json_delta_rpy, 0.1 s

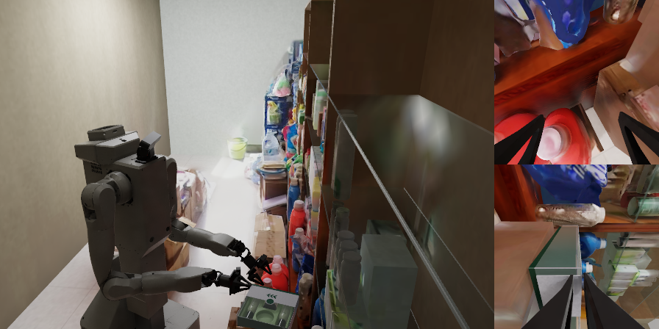R 607 70 368, 98 18 1, -1 0 100, 13. L 601 267 281, 79 3 -61, -4 -99 -11, 89. Base. Head 23 28. Camera 1304 -1216 1518, -45 82 -34, 88 48 0

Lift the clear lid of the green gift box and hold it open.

{"right": {"position": {"x": 0.2, "y": -0.1, "z": 1.2}, "grip": 0.05}}
